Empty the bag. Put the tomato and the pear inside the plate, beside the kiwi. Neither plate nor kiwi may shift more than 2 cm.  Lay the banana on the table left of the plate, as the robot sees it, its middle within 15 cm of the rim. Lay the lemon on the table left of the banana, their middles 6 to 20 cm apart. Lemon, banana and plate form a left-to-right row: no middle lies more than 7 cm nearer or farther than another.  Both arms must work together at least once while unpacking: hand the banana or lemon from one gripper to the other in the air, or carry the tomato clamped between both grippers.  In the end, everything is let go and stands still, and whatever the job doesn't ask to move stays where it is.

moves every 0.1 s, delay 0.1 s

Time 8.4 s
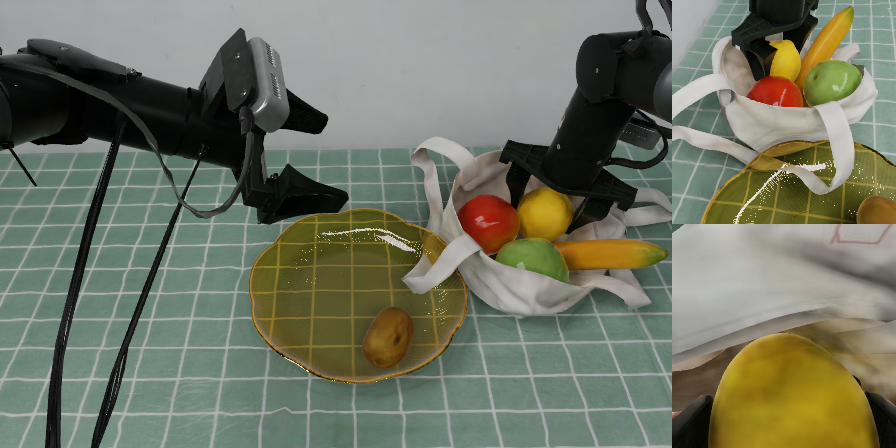C546 R562624372496599516587511453061 L498583352586547519518507402100

R498494499501498499495
R498488499501497500505
R498470497501496502500
R498454497502495504500
R498438496507494507500
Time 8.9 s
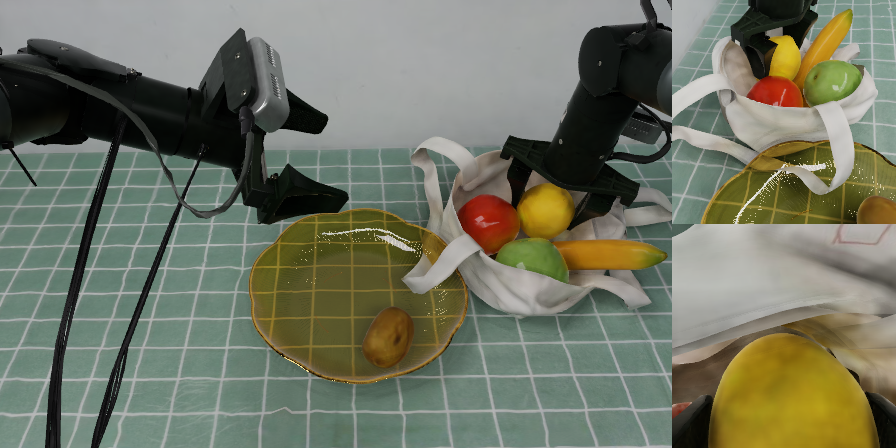C546 R561622372495599515588511454061 L498583352586547519518507402100

R498432495511494508500
R488435492513492511500
R477441489512490513500
R466461485507488515500
R459477484504487515500
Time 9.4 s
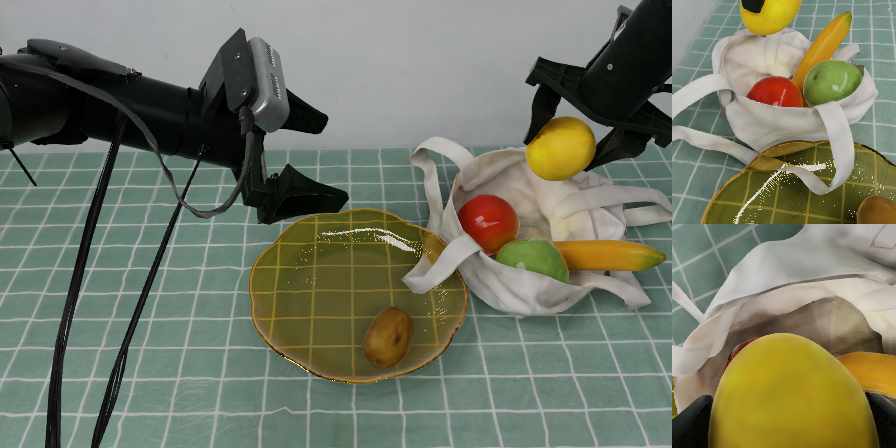C546 R557595370478594528588531465061 L498583352586547519518507402100

R466489486501489512500
R463496486500488511500
R459498486500486512500
R463499487500487510500
R461499487502488511500
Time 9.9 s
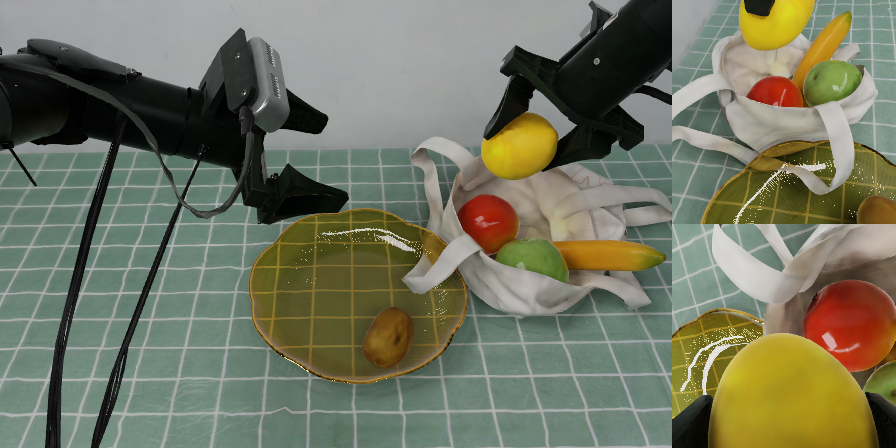C546 R543591365458588523585547478061 L498583352586547519518507402100

R458501486504488512500
R463501488505490511500
R464498491507492511500
R468496492507493510500
R471496493507494510500
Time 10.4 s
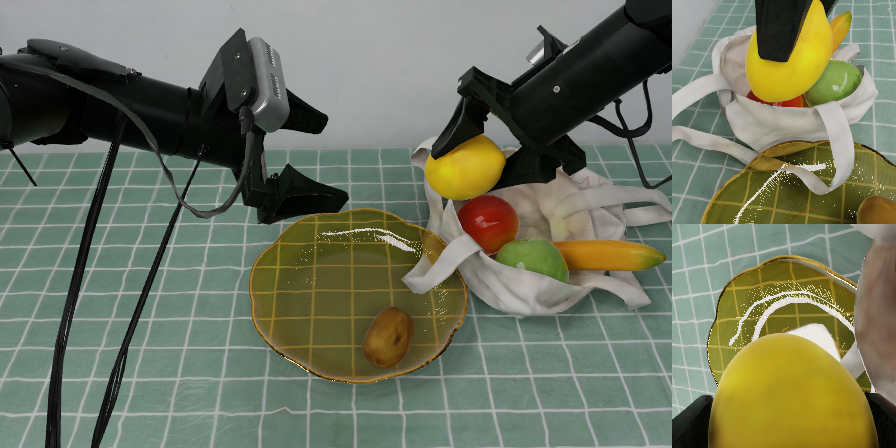C546 R529593360442580518579560490061 L498583352586547519518507402100

R478496495506495507500
R481496495506496506500
R483496496505496505500
R485496496505497505500
R486496496504497504500
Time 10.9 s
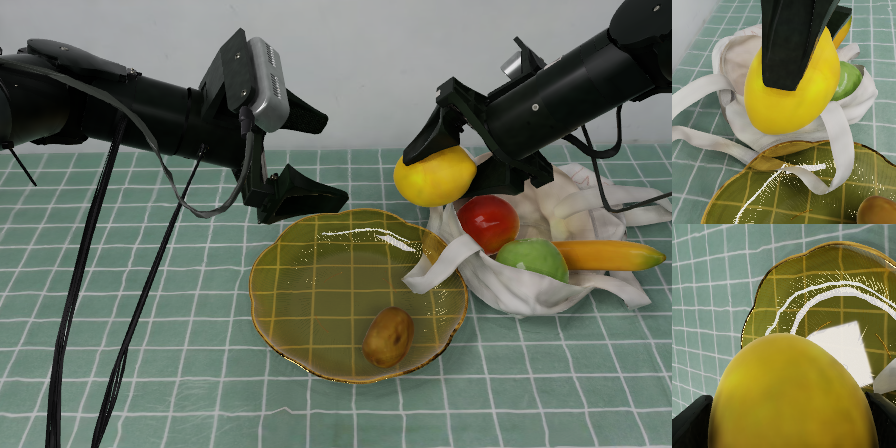C546 R522593358434573519574568497061 L499583352586547519518507402100

R487497496504498503500
R491497497504498502500
R491497497504498502500
R490496497504498503500
R491496497503498503500
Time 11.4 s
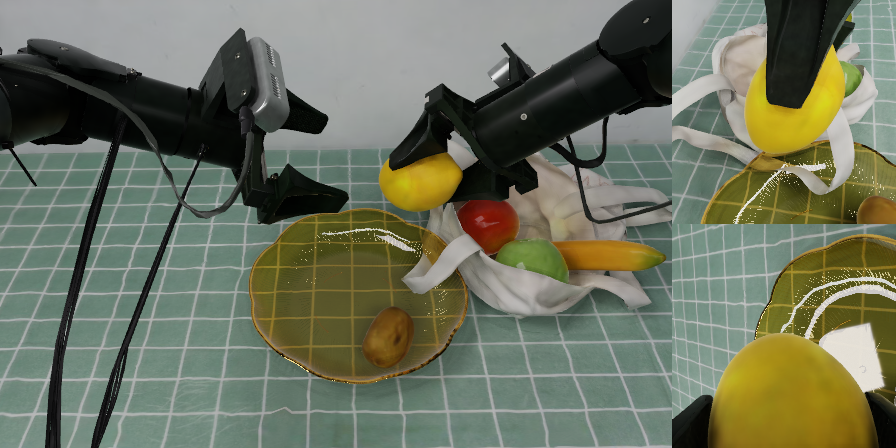C546 R518594357431570519571570500061 L499583352586547519518507402100

R493496498503498502500
R495496498
R496497498
R497497498
R497497498
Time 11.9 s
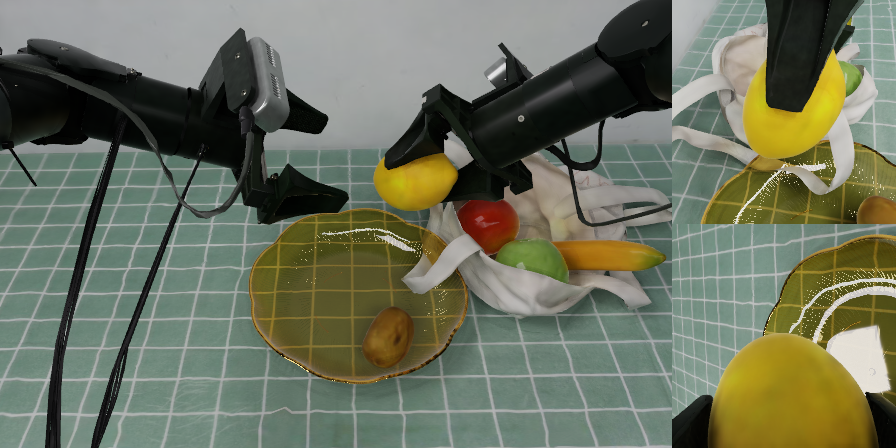C546 R517593357429568519570572502061 L499583352586547519518507402100

R497497498
R497497498
R497497498
R497498499
R498498499
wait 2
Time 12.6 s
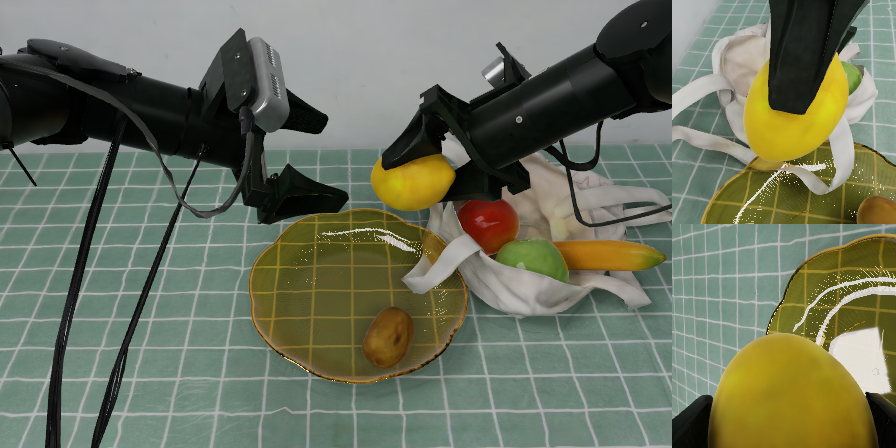C546 R517593356429568519570572503061 L499583352586547519518507402100

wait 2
L507504502
L515508503
L525514506
L529517508
L527516509
L519511508
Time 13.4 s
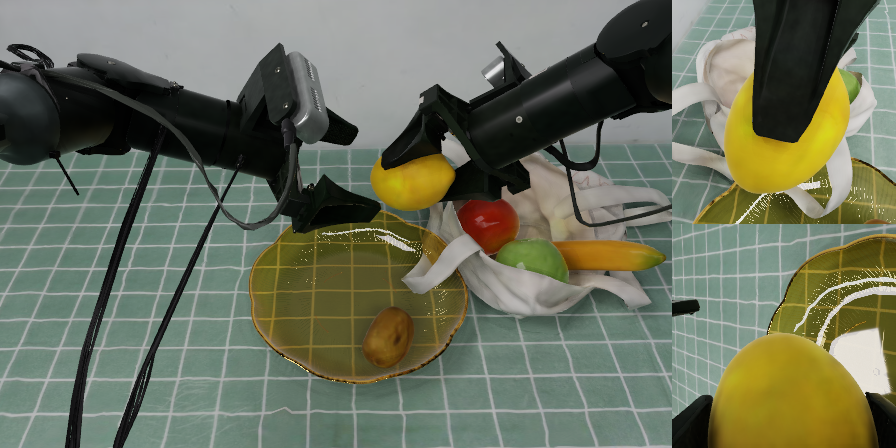C546 R517593356429568520570572503061 L507588352587547517516505401100

L514509508
L512507508
L511507507
L510506506
L508505506
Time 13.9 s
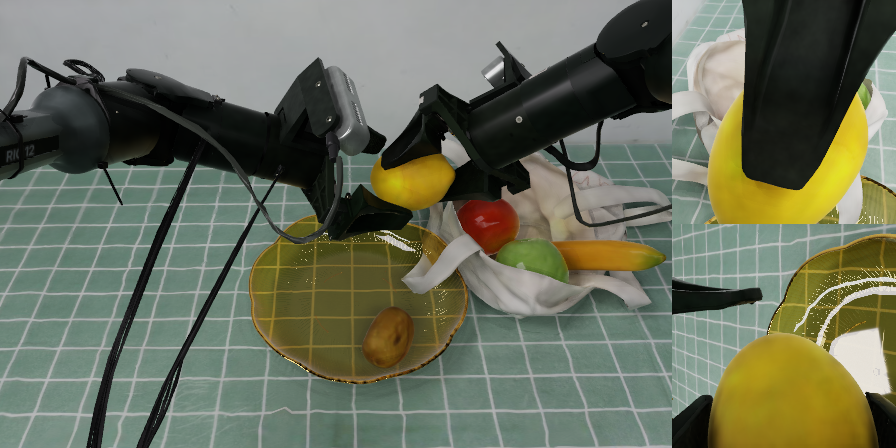C546 R517593356429568520570572503061 L514592354587547517517505402100

L506504505
L505504505
L506504505
L506504505
L503503505502499501495
